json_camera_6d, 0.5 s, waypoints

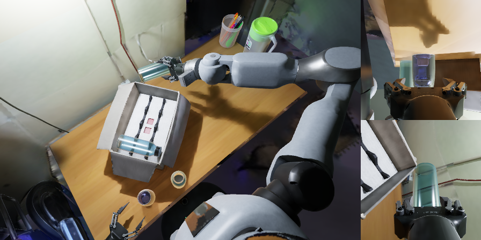R -94 -227 840, -70 -20 68, -31 -78 -54, 65. L -189 389 808, 58 -64 50, -80 -55 23, 91. Camera 963, 0 -39 -92
{"right": {"position": [-0.094, -0.227, 0.840], "rotation": [-0.640, 0.589, -0.492, -0.306, -0.784, -0.540], "gripper": 0.065}, "left": {"position": [-0.189, 0.389, 0.808], "rotation": [-0.127, 0.532, 0.837, -0.803, -0.551, 0.228], "gripper": 0.091}}

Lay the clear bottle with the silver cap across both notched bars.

{"right": {"position": [-0.111, -0.191, 0.811], "rotation": [-0.763, 0.190, -0.618, -0.052, -0.971, -0.235], "gripper": 0.024}, "left": {"position": [-0.189, 0.388, 0.808], "rotation": [-0.123, 0.531, 0.839, -0.807, -0.546, 0.227], "gripper": 0.092}}
